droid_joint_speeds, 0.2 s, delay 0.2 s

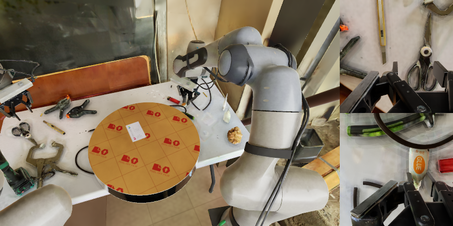R joints -12 44 17 -93 -7 129 53, 655 -253 18, -12 12 -98, 74 67 -1, 25. L joints 33 32 -13 -97 4 121 -27, 596 533 119, -10 -10 -99, -73 68 1, 57. Camera -187 -10 865, 67 -12 -73, -17 -99 0

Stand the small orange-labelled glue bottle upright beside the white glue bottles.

[-0.06, -0.10, 0.02, -0.01, 0.01, -0.09, -0.04, 1.00, 0.00, 0.00, 0.00, 0.00, 0.00, 0.00, 0.00, 0.36]
